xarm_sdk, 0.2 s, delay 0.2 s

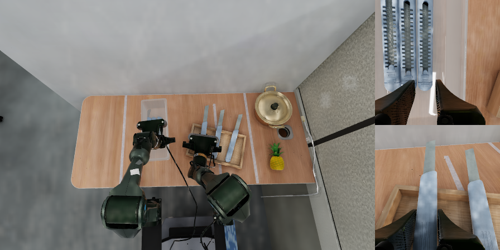R 310 -76 32, 80 -14 -59, -15 -99 2, 23. L 281 123 50, 21 -9 -97, 7 -99 11, 26. Camera 62 -3 931, 32 0 -95, -1 -100 0
right.set_servo_cartesian([310.0, -76.2, 32.2, 178.0, -54.1, -7.2])
right.set_gripper_position(199)
left.set_servo_cartesian([280.8, 123.1, 50.2, 173.8, -11.7, 5.4])
left.set_gripper_position(219)

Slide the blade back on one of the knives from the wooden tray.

right.set_servo_cartesian([317.8, -69.0, 96.7, 201.1, -48.3, -23.7])
right.set_gripper_position(0)
left.set_servo_cartesian([286.3, 122.3, 112.9, 161.3, -9.3, 16.1])
left.set_gripper_position(309)
